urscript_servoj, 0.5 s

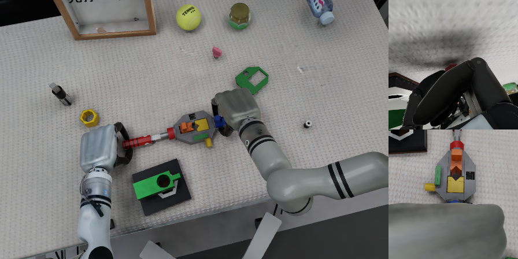R joints 55 -110 22 -90 -17 75 -62, 408 -63 13, -4 49 -87, 100 7 0, 28, tips -16 97 108, -33 123 134, -29 87 77, -41 86 60, -60 81 54. L joints -37 -103 -5 -85 46 72 26, 402 164 14, 15 -69 -70, 98 4 17, 20, tips 16 96 109, 41 112 136, 36 84 80, 49 85 63, 64 81 53. Camera 154 62 770, 31 -8 -95, -22 -98 0
servoj([0.9518, -1.9213, 0.3884, -1.5693, -0.2988, 1.3009, -1.0886]) # right
rq_move(186) # right
set_thumb([-0.016, 0.097, 0.108]) # right
set_index([-0.033, 0.123, 0.134]) # right
set_middle([-0.029, 0.087, 0.077]) # right
set_ring([-0.041, 0.086, 0.060]) # right
set_little([-0.060, 0.081, 0.054]) # right
servoj([-0.6525, -1.7943, -0.0881, -1.4900, 0.7955, 1.2542, 0.4583]) # left
rq_move(205) # left
set_thumb([0.016, 0.096, 0.109]) # left
set_index([0.041, 0.112, 0.136]) # left
set_middle([0.036, 0.084, 0.080]) # left
set_ring([0.049, 0.085, 0.063]) # left
set_little([0.064, 0.081, 0.053]) # left

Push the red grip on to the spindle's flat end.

rq_move(255) # right
set_thumb([-0.016, 0.097, 0.109]) # right
set_index([-0.032, 0.122, 0.134]) # right
servoj([-0.6667, -1.8176, -0.0995, -1.4887, 0.7777, 1.2651, 0.4825]) # left
rq_move(255) # left
set_thumb([0.016, 0.095, 0.109]) # left
